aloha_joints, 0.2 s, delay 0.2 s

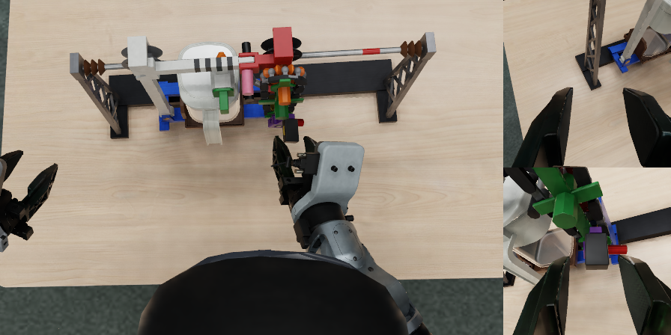R joints -4 -9 32 -17 34 15 -25, 265 -29 141, 86 25 -44, 7 -92 -38, 34. L joints 28 53 32 -26 -47 30 -27, 223 265 200, 76 -31 -57, -36 -93 2, 38. Camera 109 20 821, 18 0 -98, 2 -100 0
[0.486, 0.919, 0.558, -0.461, -0.817, 0.526, -0.480, 0.47, -0.067, -0.160, 0.566, -0.295, 0.595, 0.267, -0.432, 0.42]

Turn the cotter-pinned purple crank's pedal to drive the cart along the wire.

[0.486, 0.919, 0.558, -0.461, -0.817, 0.526, -0.480, 0.48, -0.122, -0.127, 0.540, -0.213, 0.614, 0.271, -0.416, 0.43]
